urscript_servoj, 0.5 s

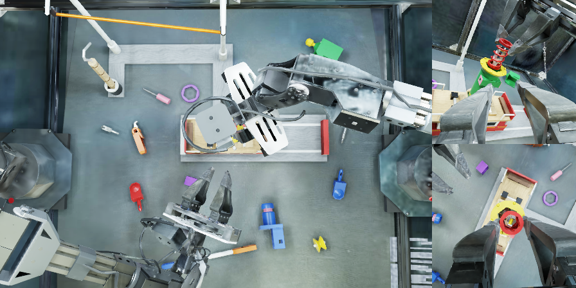R joints -19 6 -3 18 67 -49, 85 -13 226, -17 40 -90, 89 46 3, 26. L joints -28 29 6 83 97 -157, -5 10 199, 95 -31 -1, -27 -82 51, 26. Camera -3 4 857, 8 2 -100, 1 -100 -2
servoj([-0.3275, 0.1081, -0.0575, 0.3173, 1.1717, -0.8603]) # right
rq_move(139) # right
servoj([-0.4971, 0.5052, 0.1098, 1.4447, 1.6971, -2.7345]) # left
rq_move(139) # left

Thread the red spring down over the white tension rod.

servoj([-0.3279, 0.1177, -0.0236, 0.3210, 1.1333, -0.8761]) # right
rq_move(255) # right
rq_move(137) # left
